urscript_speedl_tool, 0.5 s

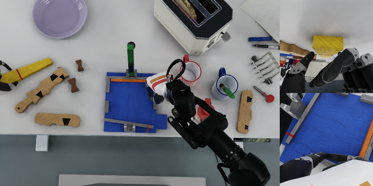R 36 1214 262, -41 87 -27, -36 11 92, 0, tips -48 117 191, -56 143 210, -54 106 159, -75 108 152, -95 111 146. L -441 1237 343, 69 65 32, -47 7 88, 49, tips 34 102 189, 37 182 197, 42 129 142, 58 138 132, 77 145 123. Camera 1260, 0 97 22, 100 0 0

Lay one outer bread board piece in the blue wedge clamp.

speedl(in_tool([0.000, 0.000, 0.000, 0.00, 0.00, 0.00]), a=5) # right
rq_move(255) # right
set_thumb([0.000, 0.000, 0.000]) # right
set_index([0.000, 0.000, 0.000]) # right
set_middle([0.000, 0.000, 0.000]) # right
set_ring([0.000, 0.000, 0.000]) # right
set_little([0.000, 0.000, 0.000]) # right
speedl(in_tool([-0.001, -0.001, 0.000, 0.00, 0.00, 0.00]), a=5) # left
rq_move(115) # left
set_thumb([0.000, 0.000, 0.000]) # left
set_index([0.000, 0.000, 0.000]) # left
set_middle([0.000, 0.000, 0.000]) # left
set_ring([0.000, 0.000, 0.000]) # left
set_little([0.000, 0.000, 0.000]) # left
